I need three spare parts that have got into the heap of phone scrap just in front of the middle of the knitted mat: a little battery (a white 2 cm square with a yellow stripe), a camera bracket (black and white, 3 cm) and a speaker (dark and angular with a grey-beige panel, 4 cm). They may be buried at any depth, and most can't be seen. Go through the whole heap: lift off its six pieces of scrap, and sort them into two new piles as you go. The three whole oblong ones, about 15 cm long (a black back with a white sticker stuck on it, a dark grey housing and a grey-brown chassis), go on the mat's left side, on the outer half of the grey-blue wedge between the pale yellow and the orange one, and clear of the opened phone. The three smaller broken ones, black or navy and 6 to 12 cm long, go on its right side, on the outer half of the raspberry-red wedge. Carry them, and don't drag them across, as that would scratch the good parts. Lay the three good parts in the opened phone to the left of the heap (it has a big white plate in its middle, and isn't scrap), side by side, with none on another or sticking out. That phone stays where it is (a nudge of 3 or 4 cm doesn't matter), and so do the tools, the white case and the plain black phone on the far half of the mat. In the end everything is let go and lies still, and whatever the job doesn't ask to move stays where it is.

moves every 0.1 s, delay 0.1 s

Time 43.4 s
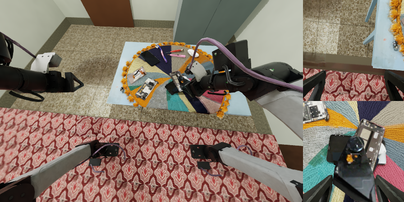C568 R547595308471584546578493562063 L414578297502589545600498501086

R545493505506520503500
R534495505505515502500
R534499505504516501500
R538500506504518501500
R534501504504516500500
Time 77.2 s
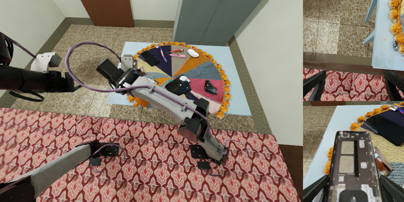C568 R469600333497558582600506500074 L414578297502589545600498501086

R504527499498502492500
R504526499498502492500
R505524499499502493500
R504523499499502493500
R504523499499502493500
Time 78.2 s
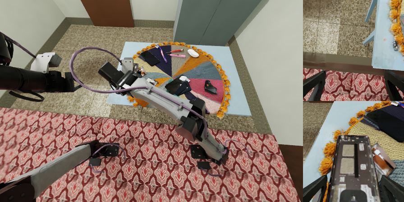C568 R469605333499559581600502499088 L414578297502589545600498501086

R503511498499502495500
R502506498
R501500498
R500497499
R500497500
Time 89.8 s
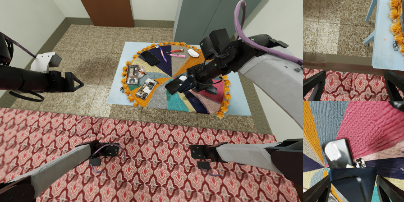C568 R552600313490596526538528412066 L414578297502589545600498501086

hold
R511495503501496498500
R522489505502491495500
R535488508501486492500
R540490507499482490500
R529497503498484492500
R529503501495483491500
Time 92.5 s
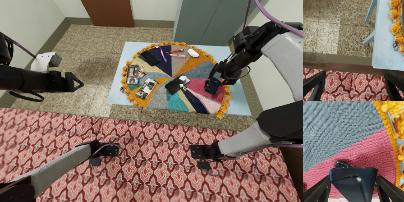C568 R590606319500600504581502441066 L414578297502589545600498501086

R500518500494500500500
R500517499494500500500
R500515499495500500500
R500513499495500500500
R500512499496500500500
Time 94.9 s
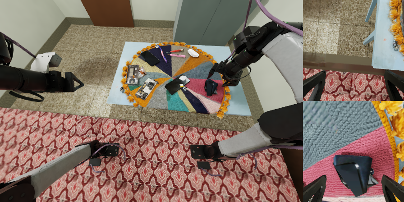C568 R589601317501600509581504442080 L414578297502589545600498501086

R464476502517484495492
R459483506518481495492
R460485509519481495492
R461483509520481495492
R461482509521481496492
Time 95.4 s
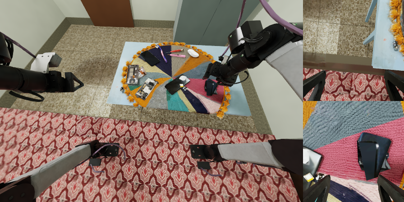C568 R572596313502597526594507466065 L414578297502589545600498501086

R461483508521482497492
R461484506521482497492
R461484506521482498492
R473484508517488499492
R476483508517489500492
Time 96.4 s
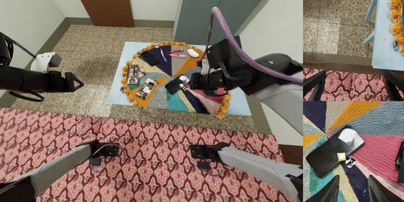C568 R552595309495588547600506499040 L414578297502589545600498501086

R486486505511494502500
R486485505511495502500
R486486505511495502500
R486486505510495502500
R487486505510495502500
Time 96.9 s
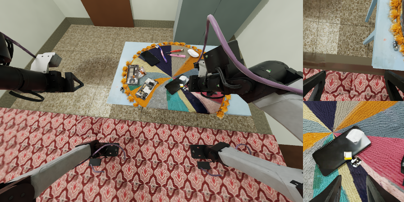C568 R549594307492586551600506505036 L414578297502589545600498501086

R490486506509496503500
R492486507508498503500
R493486508508498503500
R493487508507499503500
R493487508507499503500
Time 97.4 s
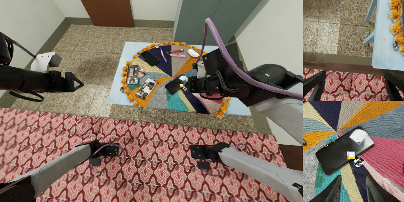C568 R548594307491585553600506507036 L414578297502589545600498501086

R494487507507499503500
R495488506506499502500
R497491504505499502500
R498495503
R499499502
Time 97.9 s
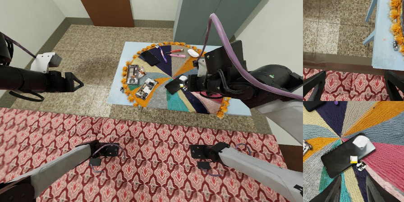C568 R546591309488581558599508509036 L414578297502589545600498501086

hold
R500502499
R500502499
R500502499
R500502499
R500502499
R500502499
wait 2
R498511508497500498500
R495522516495500496500
R494533521493500495500
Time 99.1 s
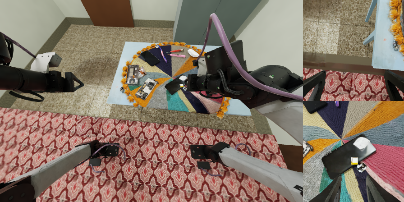C568 R545596311490583555599506509036 L414578297502589545600498501086

R493535524493500494500
R495527520495500495500
R497522517496500496500
R499514514498500497500
R499511512498501498500
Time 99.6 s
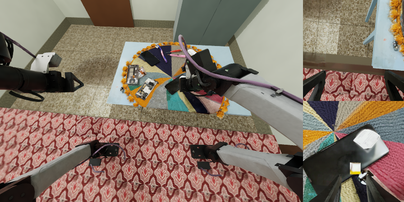C568 R544609314495589545600500510036 L414578297502589545600498501086

R500507510
R500506509499501499500
R500504509
R501504508499501499500
R501502507
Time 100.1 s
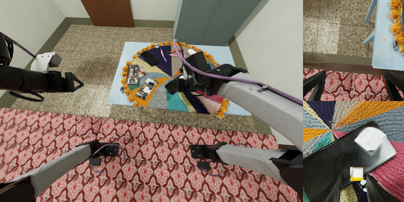C568 R543611315496590544599500510036 L414578297502589545600498501086

R501502506
R501502505
R501502505
R501502505
R501502503
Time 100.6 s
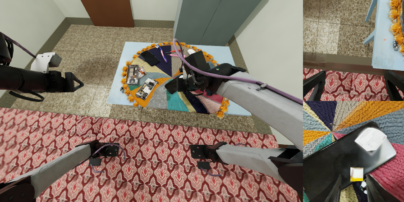C568 R543611316496590544599500510036 L414578297502589545600498501086

R502502501
R503502500
R503502500
R503502499
R503502499499500499495
R502502498499500499495
R502502498499500499492
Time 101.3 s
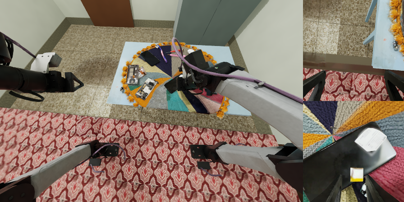C568 R543611317496590544600500510032 L414578297502589545600498501086

R502502498499500499492
R502502498499500499492
R501502498499500499492
R501502498499501499492
R501502498500501499492
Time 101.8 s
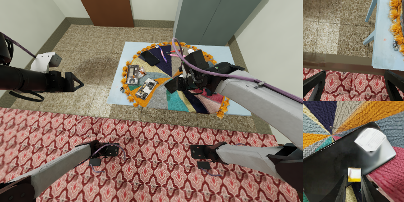C568 R543611317496590544599499510019 L414578297502589545600498501086

R501502498500500500492
R501502498499500500495
R500502498499500500495
R500501498499500500506
R500501498
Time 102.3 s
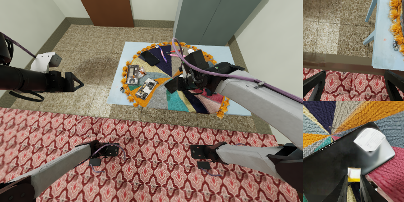C568 R543611317497590544600499510018 L414578297502589545600498501086

R500495498501500501500
R500489498503500502500
R501480497505500503500
R501471496508500504500
R501463497510500505500
R499456500513500507500
R498464503512500506500
R497473504509500505500
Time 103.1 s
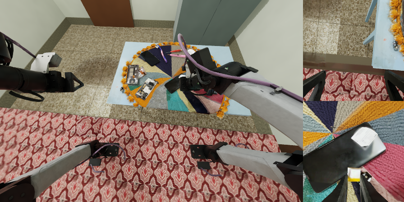C568 R544604315495588548600500510018 L414578297502589545600498501086

R496481505507500504500
R496483506507500504500
R496483506507500504500
R496483506507500504500
R496484506506500504500
R496486506506500504500
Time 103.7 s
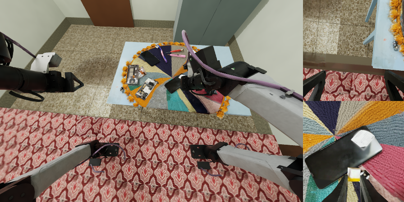C568 R545602315494586550600501509018 L414578297502589545600498501086

R496490505504500503500
R496494504503500502500
R497497502
R498498502
hold
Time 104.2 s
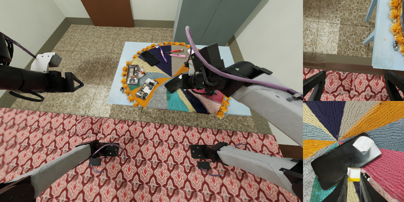C568 R544600316493584553600503510018 L414578297502589545600498501086

hold
hold
R487492502500496501500
R476485503501491501500
R464484505501487500500
R457494502498484498500
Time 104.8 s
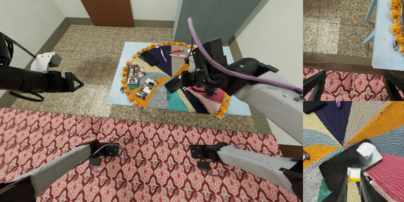C568 R539592318487580558599506514018 L414578297502589545600498501086

R455506499494483496500
R456510497493483495500
R456510495494483494500
R455509493494482494500
R455511492494482494500
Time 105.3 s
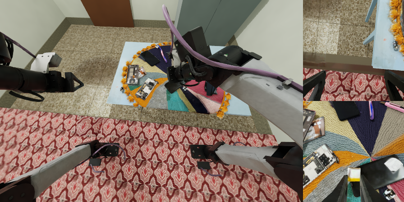C568 R520590320477581554594505533018 L414578297502589545600498501086

R455513491494482494500
R471515491494487494500
R471517489494487494500
R468518488494486494500
R472517491495488494500
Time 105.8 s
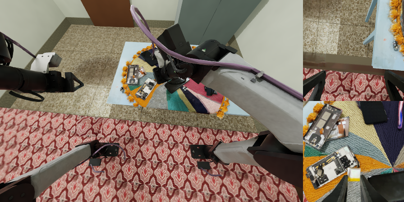C568 R506589318471582549588503547018 L414578297502589545600498501086

R468523488494487494500
R468528487493487493500
R473526489494488493500
R478531490493490492500
R485534491493492492500
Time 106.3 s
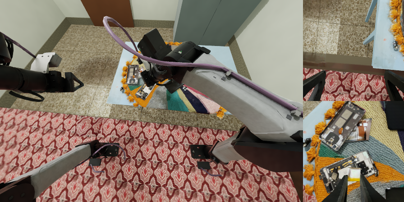C568 R493594316468585543582502558018 L414578297502589545600498501086

R490530493494494493500
R493532493493495493500
R496531494493496493500
R497531495493496493500
R498527495494496494500
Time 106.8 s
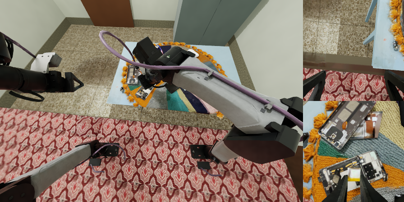C568 R491600316470587539580501560018 L414578297502589545600498501086

R498524495495496494500
R499523494495496494500
R499525494495497494500
R498526495494497494500
R499526494494497494500
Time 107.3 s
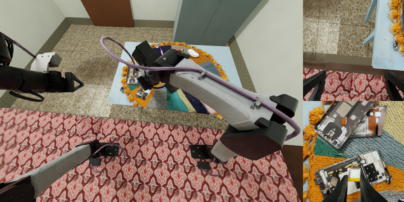C568 R491603316472589537580500560018 L414578297502589545600498501086

R499525494494497494500
R500522494495497495500
R500520493495497495500
R500519494495497495500
R500519494495497495500
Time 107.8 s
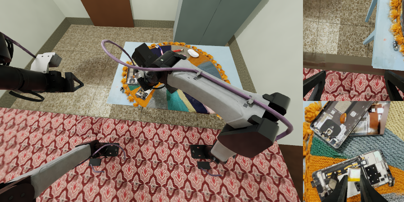C568 R491605316473589536580500560018 L414578297502589545600498501086

R500518493495497495500
R500518493496497495500
R500517493496497496514
R500515494496497496510
R500511495497498497505
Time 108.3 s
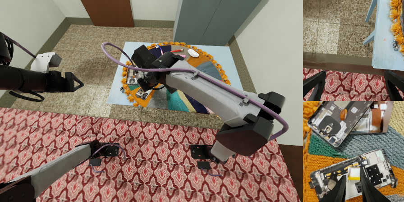C568 R490609315475591533579499562028 L414578297502589545600498501086

R501507496498499498500
R500501498
hold
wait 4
R500490500502500502500 L510501512501504500500
R501481500503500503500 L520502523502509500500
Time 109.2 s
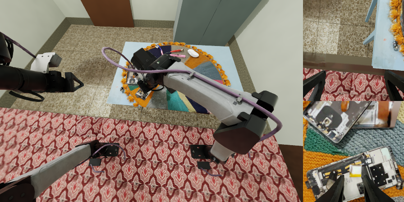C568 R490610315476592531578499562028 L414578297502589545600498500086

R501479500504500504500 L521502525503509500500
R506466500505501505500 L523501530504509500500
R511454501507501507500 L527497531506509500500
R512452502508502508500 L526496529506508500500
R523456506507504507508 L525496528507507500500
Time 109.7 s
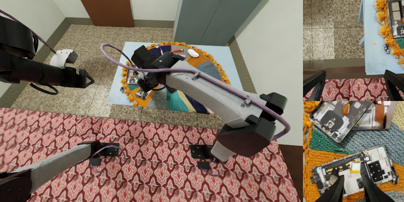C568 R491603314473590534578500562028 L426581307509589545599498484086

R534465511505506504508 L524496526507506500500
R544473515503507502506 L528496526507507500500
R538482511501506501500 L521496523506505500500
R538484507501505500507 L522497522505505499500
R539483505501505500507 L525496522506505499500
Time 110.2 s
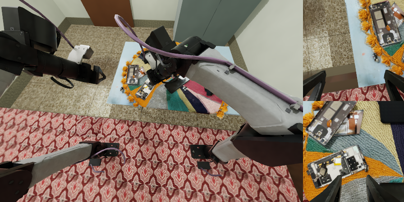C568 R504594320473587540583500556038 L435582313513587547597499475086

R544481505501506501500 L532497523506507499500
R537482504501505501500 L526496520505505499500
R539482503501506501507 L526497519506505499500
R540484501501506500507 L529496519506505499500
R545484499501506500500 L536498519506507499500
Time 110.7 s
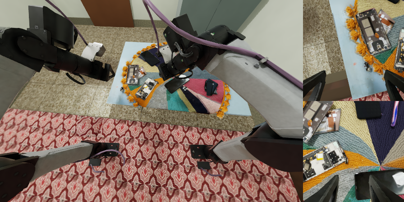C568 R517589322476588542587500549048 L446583318519586548594500465086

R537486499501505500500 L528498517505505499500
R538485498501506500507 L529499517505505498500
R538487496501506501507 L533497516506505498500
R544487494500507500500 L541498516506507498500
R549486493501508500507 L546499515506508497500
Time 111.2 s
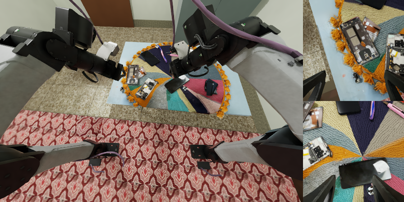C568 R533586323480588543591500541054 L460585322525584548589500454086

R548484492501508500507 L546500514506508497500
R546487490500507500500 L546499513507507497500
R543488488500507500506 L547498511507507497500
R542491486500507500506 L547498509507507496500
R541492484500507500500 L547498508506507496500
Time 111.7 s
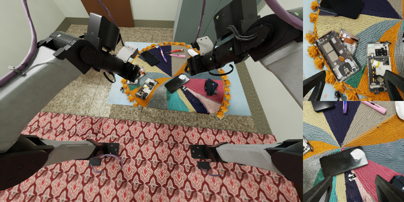C568 R551582321486588546595499530065 L478588323533582547582500443086

R529492487500504500500 L534497508505504497500
R527492487500504500506 L535498506505504497500
R528493486500505500506 L537498504505505496500
R533493483500506501500 L545499501505507496500
R529493484500506500500 L538499503505505496500
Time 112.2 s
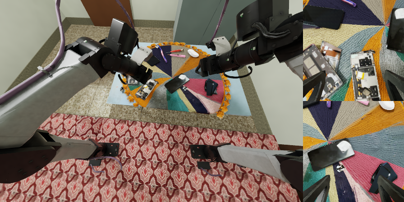C568 R565579317491588546598499521070 L494590321539580545575501434086

R527493483501505500506 L537499501505505496500
R526494482500505500506 L538499499505505496500
R530495479500506500500 L544501497505506496500
R525495483500506500500 L538501498504505496500
R523495480500505500506 L537500497504505496500
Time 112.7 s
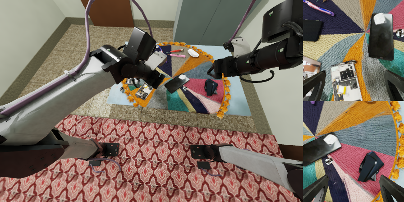C568 R575578312495588546599499514075 L507593318545578543568501427086

R524496479500506501506 L538499495504505495500
R527496475499507501500 L543499493504505495500
R530496473500508500505 L543500491504506495500
R525496473500507500505 L537500493504504495500
R521498475499506501500 L528498497504503496500
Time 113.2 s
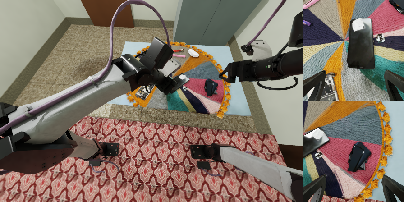C568 R585576305499589546600499504085 L521595312551576540561501421086

R516498480500504501500 L522496500503501496500
R512499483499503501500 L516496503503500497500
R509500484499503501500 L511496505502499497500
R507500485500503500505 L508496506502499497500
R507499486 L507496506502499497500
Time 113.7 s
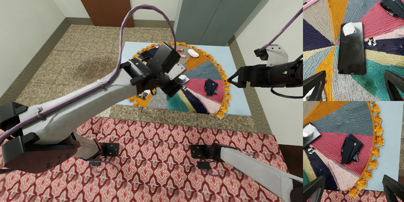C568 R590575299501589546600499499086 L525595311552575540560501420086

R506499487500502500500 L507496506502499497500
R507499489500503501500 L507496506502499497500
R507500489 L506497505
R506500490 L504498503
R503499491 L502498502
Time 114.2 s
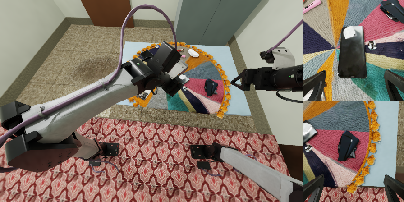C568 R593575296503589545600499496088 L526594312554573541560501420086

R500499493
R500500495
R500500496
R500500496
R500500496
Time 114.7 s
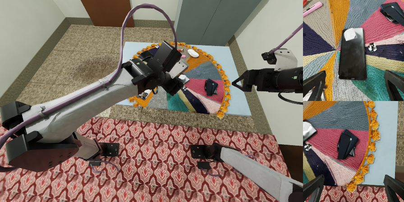C568 R593575295502589545600500496088 L526594312554573542561501420086

R501499498
hold
hold
hold
hold
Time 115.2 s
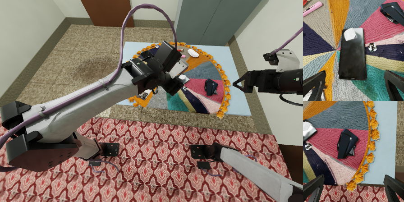C568 R593575295502589546600500496088 L527594313554573542561501420086

L504505504499500502500
L509510509498501503500
L512517512497501504500
L510523512496502506500
L506528510495502507500
L505529508495502507500
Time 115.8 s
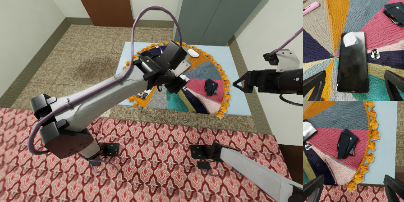C568 R593575295502589546600500496088 L533599318552575540560501420086

L502529504495502507500
L499527502495502506500
L496524500495502505500
L495520500496502505500
L495516500497501504500
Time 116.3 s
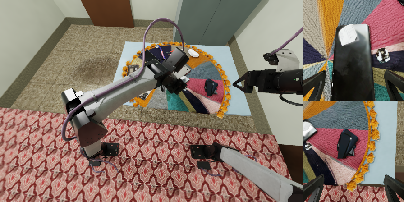C568 R593575295502589545600500496088 L534609319548580536560501420086

L495515500497501504500
L495512500497501503500
L495511500497501503500
L495508499497501502500
L494506500498501502500
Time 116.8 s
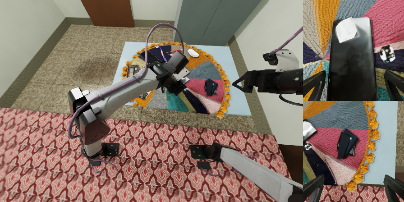C568 R593575295502589545600500496088 L534612319546581535560501420086

L494504499
L494504499
L494504499
L494504499
L495504499
L495504499
L497503499
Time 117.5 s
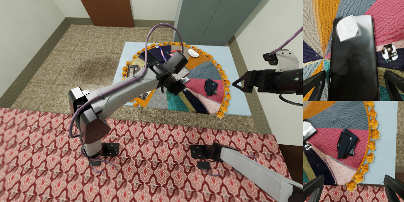C568 R593575295502589545600500496088 L533613319546582535559501420086

L499502498
L500502498499500500495
L500501499499500500495
L500501499500500500492
L500501499500500500492
